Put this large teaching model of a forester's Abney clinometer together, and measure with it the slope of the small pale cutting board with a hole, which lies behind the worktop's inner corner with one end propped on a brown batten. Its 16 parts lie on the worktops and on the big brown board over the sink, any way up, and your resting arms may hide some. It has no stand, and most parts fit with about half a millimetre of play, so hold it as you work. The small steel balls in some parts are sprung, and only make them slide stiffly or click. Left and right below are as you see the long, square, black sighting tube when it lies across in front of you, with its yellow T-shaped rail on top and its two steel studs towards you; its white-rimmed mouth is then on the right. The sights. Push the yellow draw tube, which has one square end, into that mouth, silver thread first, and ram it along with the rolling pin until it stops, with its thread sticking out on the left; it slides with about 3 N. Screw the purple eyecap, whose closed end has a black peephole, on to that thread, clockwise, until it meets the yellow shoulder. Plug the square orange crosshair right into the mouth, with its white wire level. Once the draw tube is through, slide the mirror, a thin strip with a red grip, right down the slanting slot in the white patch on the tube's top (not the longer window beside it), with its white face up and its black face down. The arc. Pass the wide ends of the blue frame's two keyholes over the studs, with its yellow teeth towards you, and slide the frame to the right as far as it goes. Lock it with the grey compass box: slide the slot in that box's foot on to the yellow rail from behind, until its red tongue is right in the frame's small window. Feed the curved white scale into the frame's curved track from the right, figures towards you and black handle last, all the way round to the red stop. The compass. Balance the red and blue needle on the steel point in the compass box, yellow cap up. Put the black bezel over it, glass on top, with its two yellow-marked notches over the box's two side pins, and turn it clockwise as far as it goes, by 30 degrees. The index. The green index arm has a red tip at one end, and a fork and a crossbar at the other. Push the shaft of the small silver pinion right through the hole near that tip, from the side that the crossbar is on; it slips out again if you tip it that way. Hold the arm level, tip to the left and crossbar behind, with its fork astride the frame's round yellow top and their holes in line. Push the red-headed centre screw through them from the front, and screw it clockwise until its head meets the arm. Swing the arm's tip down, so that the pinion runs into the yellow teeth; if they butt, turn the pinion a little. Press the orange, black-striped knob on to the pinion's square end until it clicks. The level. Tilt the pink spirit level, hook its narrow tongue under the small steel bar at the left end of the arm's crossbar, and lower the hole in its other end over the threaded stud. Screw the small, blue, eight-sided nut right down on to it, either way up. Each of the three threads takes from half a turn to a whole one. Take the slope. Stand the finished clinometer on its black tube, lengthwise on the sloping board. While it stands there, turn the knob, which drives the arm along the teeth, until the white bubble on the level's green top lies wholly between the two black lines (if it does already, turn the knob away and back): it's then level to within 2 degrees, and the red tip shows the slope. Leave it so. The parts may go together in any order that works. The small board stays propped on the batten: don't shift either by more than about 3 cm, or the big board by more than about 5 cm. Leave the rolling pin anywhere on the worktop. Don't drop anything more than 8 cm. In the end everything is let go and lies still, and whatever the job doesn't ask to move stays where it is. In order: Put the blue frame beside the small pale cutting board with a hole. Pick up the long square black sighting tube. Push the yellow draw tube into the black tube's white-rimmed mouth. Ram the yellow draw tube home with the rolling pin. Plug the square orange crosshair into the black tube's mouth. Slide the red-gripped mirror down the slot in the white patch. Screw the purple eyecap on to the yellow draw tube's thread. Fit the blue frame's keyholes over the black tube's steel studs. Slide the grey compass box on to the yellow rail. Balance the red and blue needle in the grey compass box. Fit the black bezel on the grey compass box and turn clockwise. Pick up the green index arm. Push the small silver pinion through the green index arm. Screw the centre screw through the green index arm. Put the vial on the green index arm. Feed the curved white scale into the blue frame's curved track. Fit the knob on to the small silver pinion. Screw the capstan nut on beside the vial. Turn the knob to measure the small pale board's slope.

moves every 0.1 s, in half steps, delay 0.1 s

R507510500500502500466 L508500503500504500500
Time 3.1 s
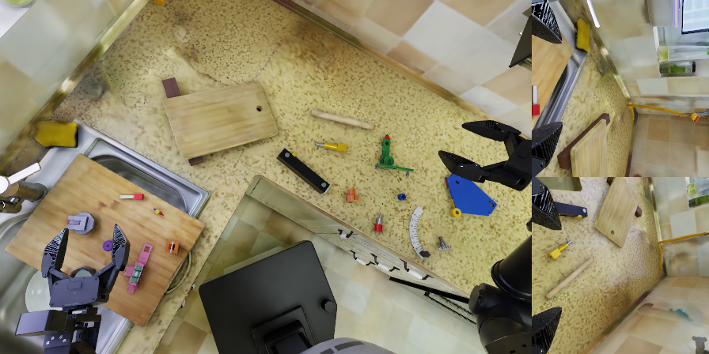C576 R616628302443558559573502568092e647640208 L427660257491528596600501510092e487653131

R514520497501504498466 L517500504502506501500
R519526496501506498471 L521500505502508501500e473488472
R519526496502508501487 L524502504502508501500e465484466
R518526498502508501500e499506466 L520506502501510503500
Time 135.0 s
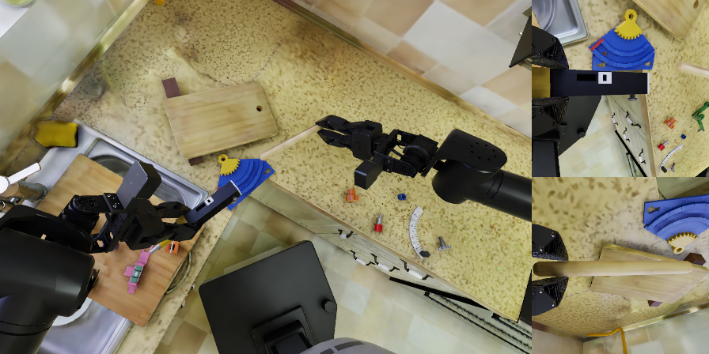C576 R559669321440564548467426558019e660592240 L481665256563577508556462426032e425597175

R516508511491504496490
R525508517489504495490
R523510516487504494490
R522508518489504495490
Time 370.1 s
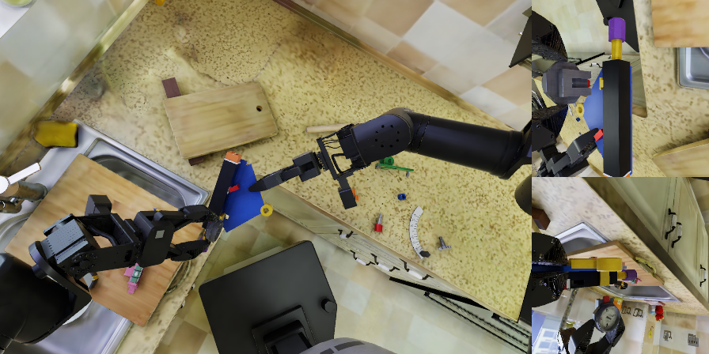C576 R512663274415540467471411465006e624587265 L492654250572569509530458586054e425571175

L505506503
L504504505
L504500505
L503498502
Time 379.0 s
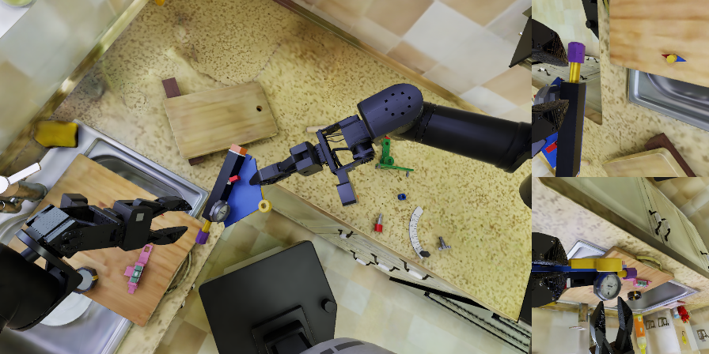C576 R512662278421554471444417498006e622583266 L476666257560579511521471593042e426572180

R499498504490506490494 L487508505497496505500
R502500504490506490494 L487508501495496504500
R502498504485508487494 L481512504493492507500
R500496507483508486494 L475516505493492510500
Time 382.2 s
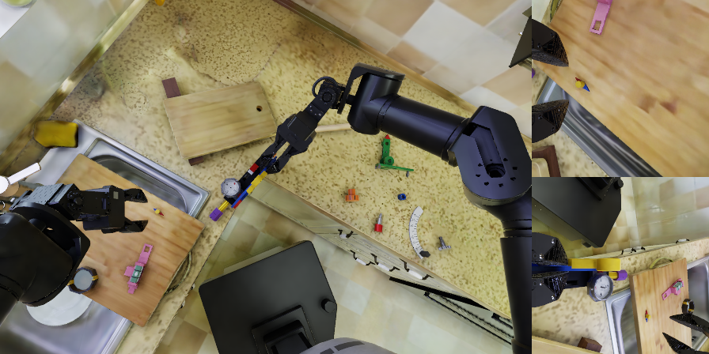C576 R521677288452571449424496565006e601591267 L448681262527596503490500600042e431569189

R503514492
R503516492
R503516492
R503516492
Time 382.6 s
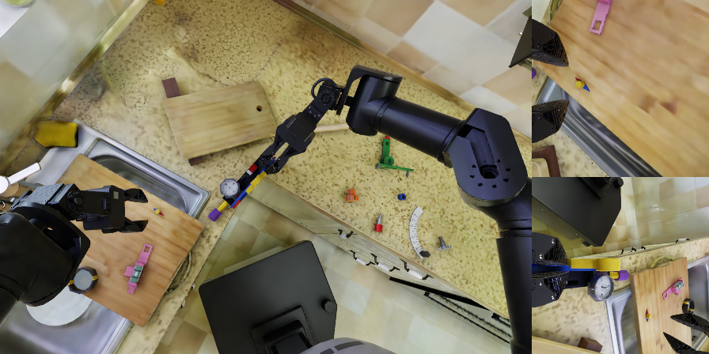C576 R521678288452571449424496565006e600593267 L448681262527596503490500600042e431569189

R506514492
R506514492
R504516491
R504518491
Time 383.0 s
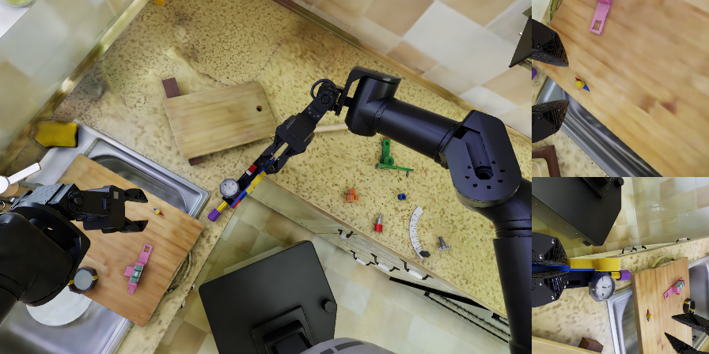C576 R521679289452571449424495565006e599594267 L448681262527596503490500600042e431569189

R505518489
R505518489
R505516489
R506516487
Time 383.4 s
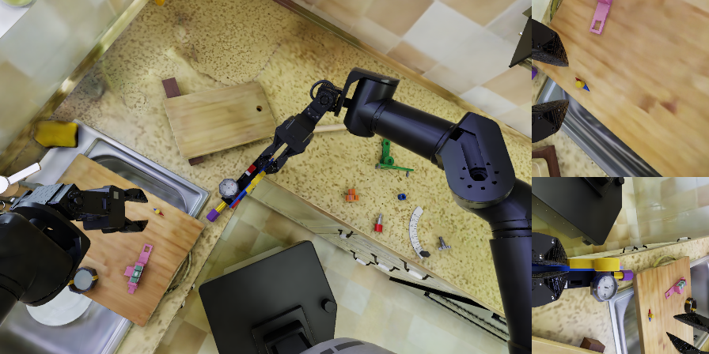C576 R521681289451571449424495565006e599595267 L448681262527596503490500600042e431569189

R506518487
R506520487
R506516487
R506516487
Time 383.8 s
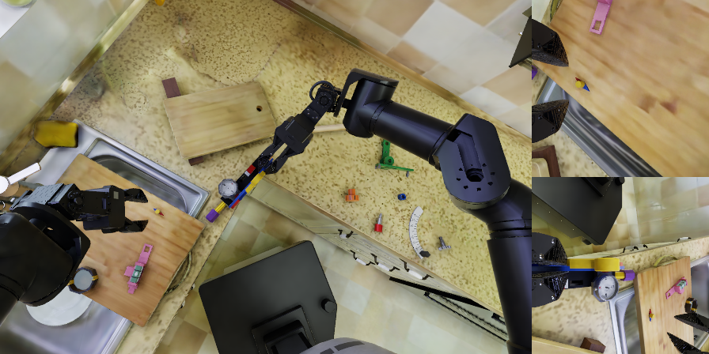C576 R521681289451571449424495565006e598596266 L448681262527596503490500600042e431569189

R506516487
R506516487
R506516487
R506516487
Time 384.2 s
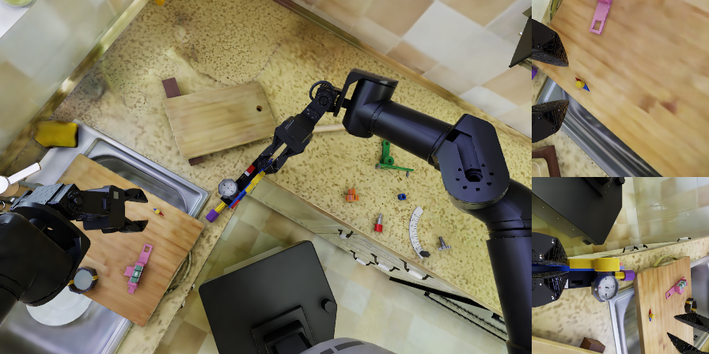C576 R520681289451571449424495565006e598596266 L448681262527596503490500600042e431569189

R506516487
R506516487
R506516487
R507516486e507504500
R507516486e507504500
R508514488
R508514488
R508514488
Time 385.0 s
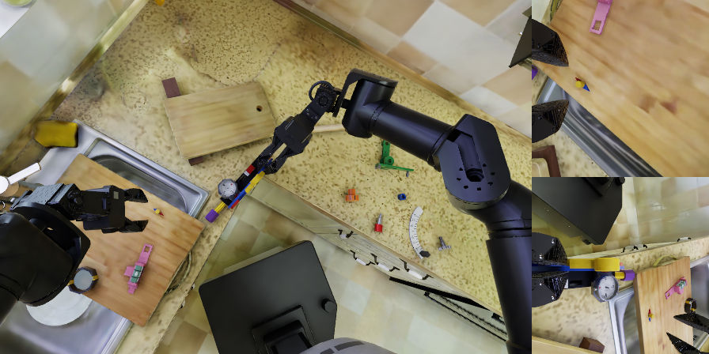C576 R520681289451571449424494565006e598597266 L448681262527596503490500600042e431570190

R508514488 L504518501500496500491
R508514488 L509534501500494500491
R508514488 L511542498498494499493
R508514488 L512534501498494499500
R508514488 L509528501
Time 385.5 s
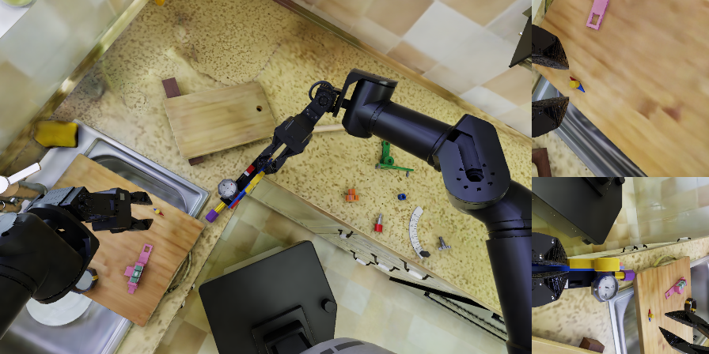C576 R520681289451571449424494565006e598597266 L450688262527596504486500599033e432572191

R508514488 L508520503500496500500
R508514488 L504516501
R508514488 L503512502
R508514488 L505512503
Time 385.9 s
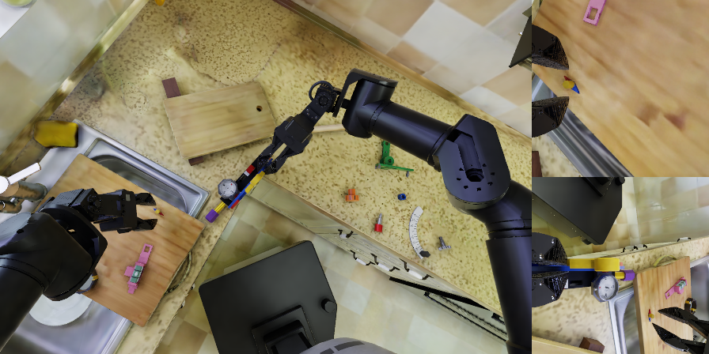C576 R520681289451571449424494565006e598597266 L451692262527596504484500599033e432574193

R508514488 L505512503
R508514488 L506512502
R508514488 L504510501
R508514488 L503504502500500500466
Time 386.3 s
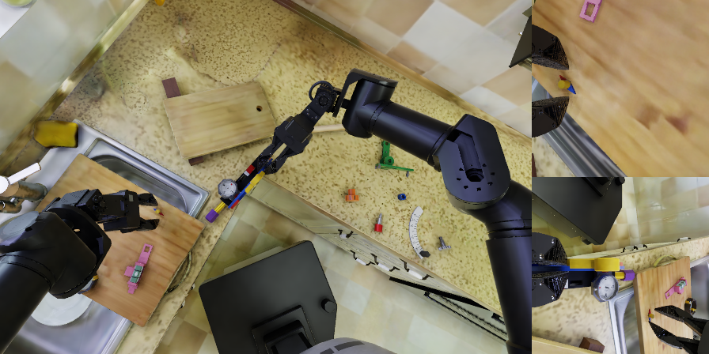C576 R520681289451571449424494565006e598597266 L451694262527596504484500599033e433576194

R508514488 L501500503500500500466
R508514488 L501498503500500500476
R508514488 L502500501500500500489
R508514488 L502500501500500500490
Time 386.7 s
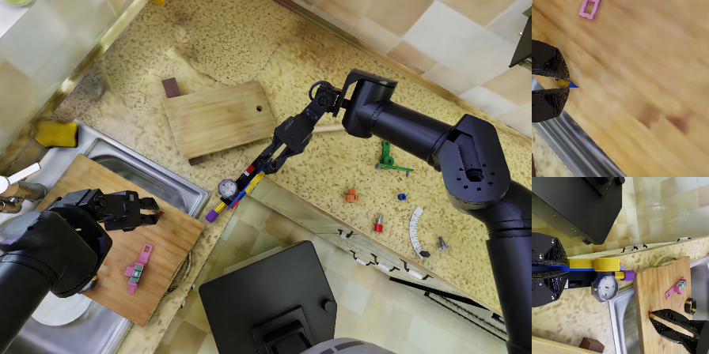C576 R520681289451571449424494565006e598597266 L452694262527596504484500599011e433576194

R508514488 L502498501500500500490
R508514488 L500498500
R508514488
R508514488
R508514488
R508514488
R508514488
R508514488
R508514488
R508514488
R508514488
R508514488
R508514488
R508514488
R508514488 L500488500
R508514488 L500478500
R508514488 L500470500
R508514488 L500472500
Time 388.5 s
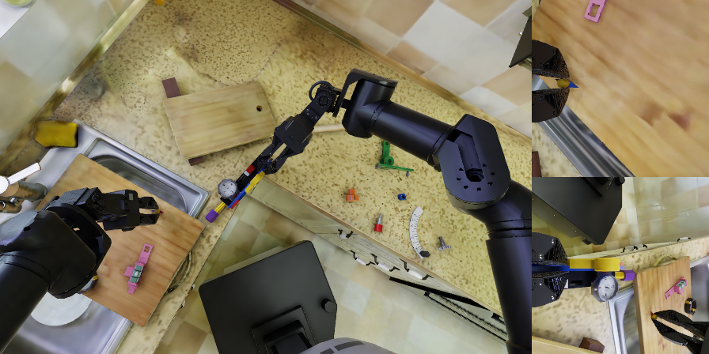C576 R520681289451571449424494565006e598597266 L452691262527596504484500599011e433574193

R508514488 L502472501
R508514488 L504472501
R510514490 L506472502
R508514488 L508472503
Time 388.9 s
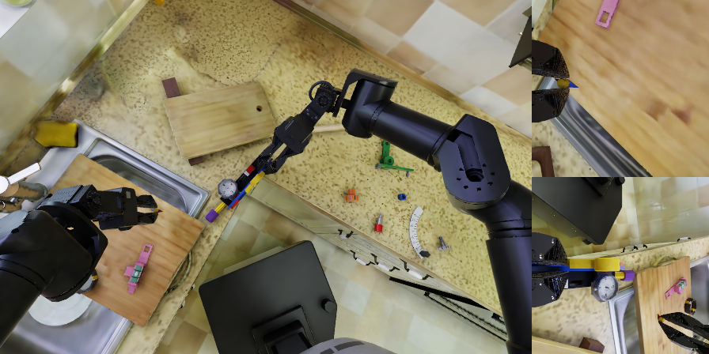C576 R520681289451571449424494565006e598597266 L453685263527596504484500599011e432571192

R508514488 L508472503
R508514488 L508474503
R510514490 L515480506
R508514488 L522486510499502502490
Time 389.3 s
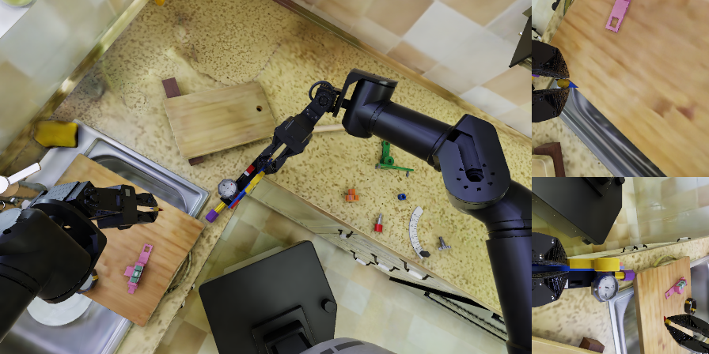C576 R520681289451571449424494565006e598597266 L454680263527596504484500599011e432568191

R508514488 L528490512
R508514488 L530490513
R508514488 L528490512502502501490
R508514488 L530490513
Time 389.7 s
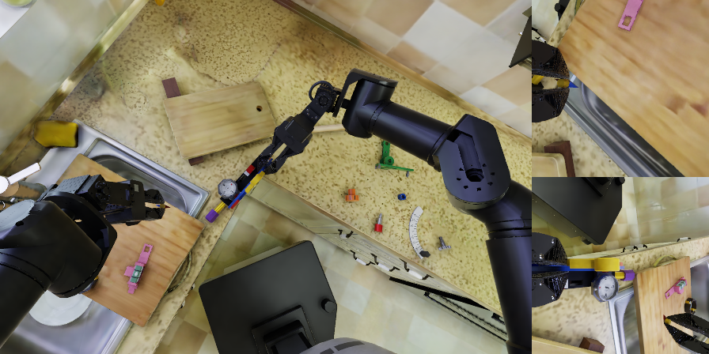C576 R520681289451571449424494565006e598597266 L459678265526597503485501599011e434566193

R508514488 L525492510500504500490
R508514488 L523494509
R510514490 L525496510
R508514488 L530498513501502503490
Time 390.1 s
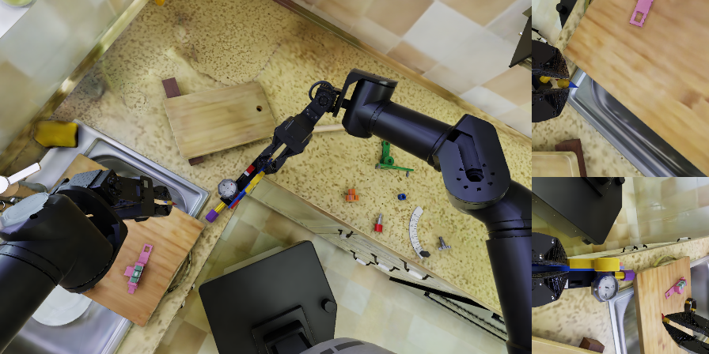C576 R520681289451571449424494565006e598597266 L463677267526597503486501599011e436565195

R508514488 L533498513
R508514488 L534498511
R508514488 L530498509
R510514490 L530498509499504502490
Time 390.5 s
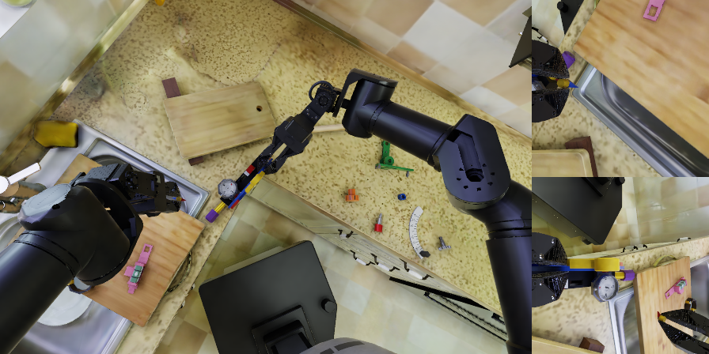C576 R520681289451571449424494565006e598597266 L469676269525597503487500599011e439564198

R508514488 L526498508
R508514488 L528498509
R508514488 L528498509
R508514488 L532498510502502501490
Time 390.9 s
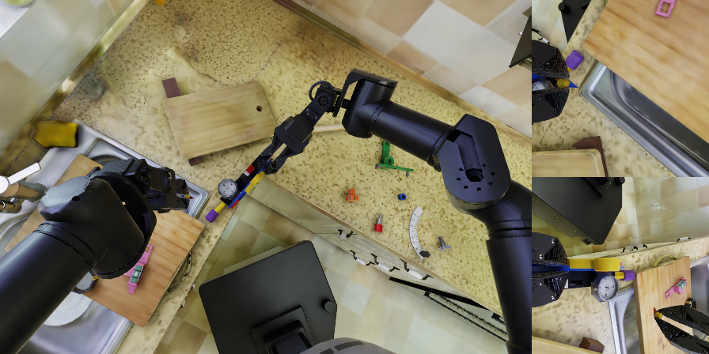C576 R520681289451571449424494565006e598597266 L474675271524597502488501599011e441563201

R510514490 L532498510
R510514490 L532498507
R508514488 L530496509502502501490
R508514488 L530498509
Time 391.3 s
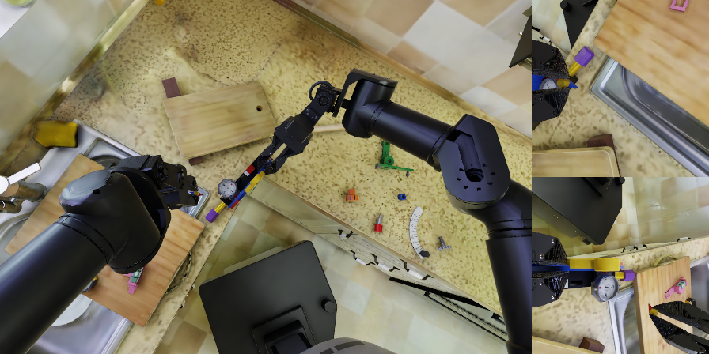C576 R520681289451571449424494565006e598597266 L480674273523597503489500599011e444562204

R508514488 L529498508501504503490
R508514488 L529500508
R508514488 L530502509e511506512
R508514488 L530502509
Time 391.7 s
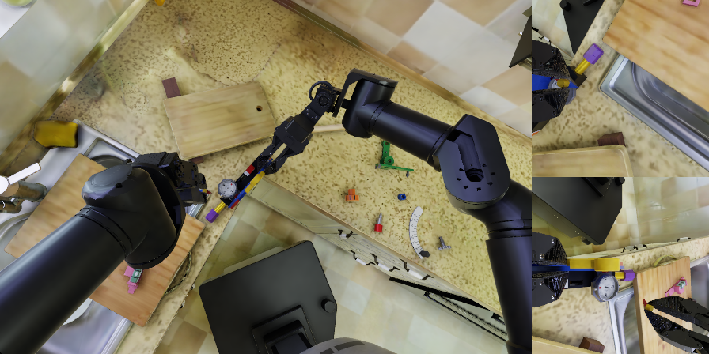C576 R520681289451571449424494565006e598597266 L485674274522597503490499600011e447562206

R508514488 L530502509502502501490
R508514488 L530502509
R508514488 L530502506
R508514488 L525502505
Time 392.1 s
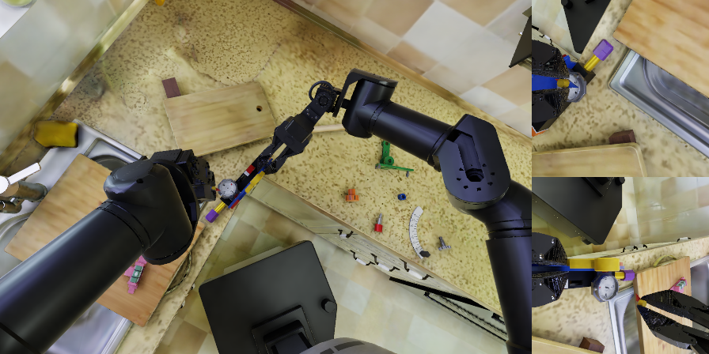C576 R520681289451571449424494565006e598597266 L490674276521598504491498600011e449563208

R508514488 L522502508502502501490
R508514488 L514502505
R507514490 L512506504
R506512492 L511510502
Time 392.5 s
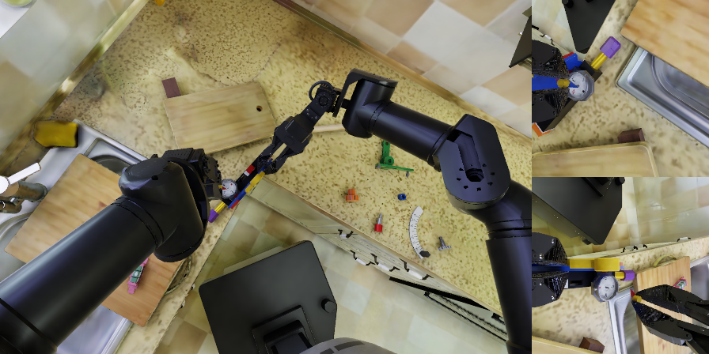C576 R520681289451571449424495565006e598597266 L493674277521598504492498600011e451563210

R506512492 L513512502
R506512492 L512512504
R505510493 L512510504
R505510493 L509508504
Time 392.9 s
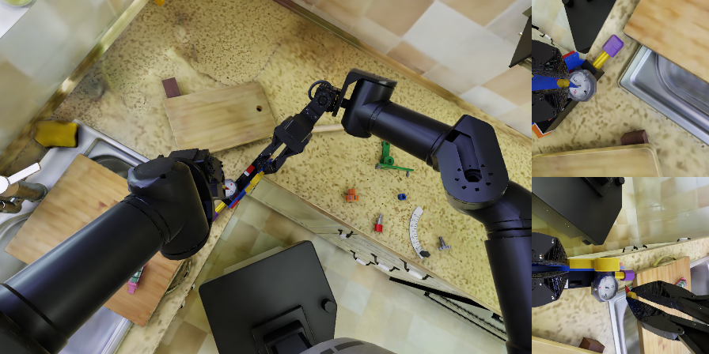C576 R520681289451571449424495565006e598597266 L495676277521598504492498600011e452564211

R505510493 L509508504
R506510495498500496494 L508508503
R505510493 L508506503
R505510496 L508506503502502501490
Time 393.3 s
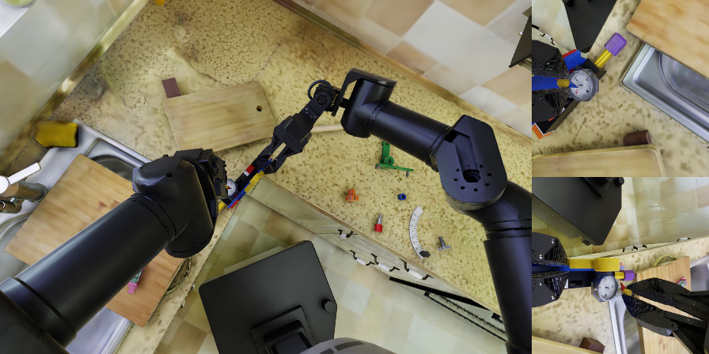C576 R520681289452571448424495565006e598597266 L497677278521598504492498600011e453565212

R505510496 L508506503
R506510495 L507506500
R505508496 L504508501
R505508496 L503508499
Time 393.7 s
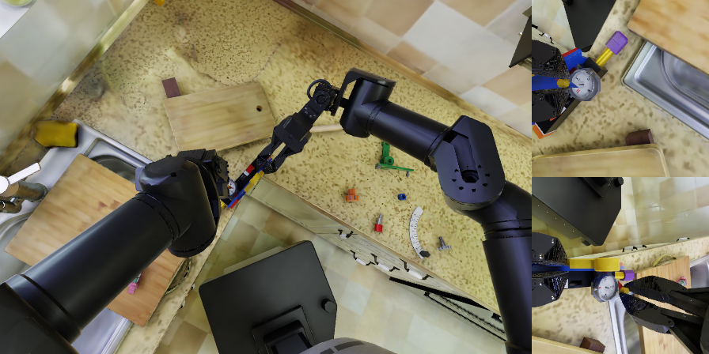C576 R520681289452571448424496565006e597598266 L498678278521598504492497600011e454565213

R504508498 L502510501
R504506498498500499494 L502510501e496516502
R503506499 L502510501e496518502
R503506499 L503508499
